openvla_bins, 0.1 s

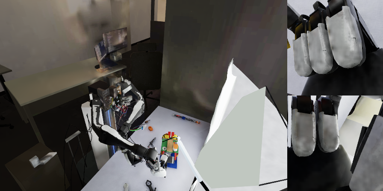R 147 421 1100, 77 -16 62, 4 -95 -30, 41, tips 33 107 76, 35 40 81, 22 77 10, 38 76 -3, 52 74 -17. L 13 397 1161, 78 -11 62, -5 97 24, 15, tips 33 -89 73, 34 -47 74, 21 -71 12, 35 -70 -1, 51 -70 -13. Camera 1092, 0 -85 -53

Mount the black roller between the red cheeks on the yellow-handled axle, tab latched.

128 128 129 128 128 128 0 128 128 128 128 128 128 128 128 128 128 128 128 128 128 128 128 128 128 128 128 128 0 128 128 128 128 128 128 128 128 128 128 128 128 128 128 128
